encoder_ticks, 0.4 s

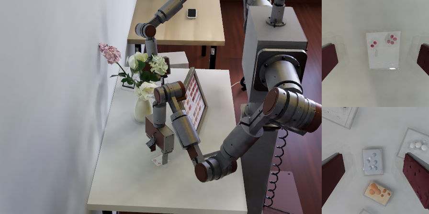R joints -8 53 -19 -78 109 61 -81, 453 -326 45, -13 30 -95, 91 41 1, 62. L joints -113 -101 143 -101 -13 123 -94, 416 142 46, 1 1 -100, 56 -83 -1, 84. Camera 339 1498 1289, 4 -80 -59, -100 -5 0
1956,2652,1835,1159,3284,2742,1124,62,767,901,3674,897,1900,3448,976,84

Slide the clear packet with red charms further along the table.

1957,2651,1835,1155,3285,2742,1128,60,773,894,3691,900,1905,3441,952,84
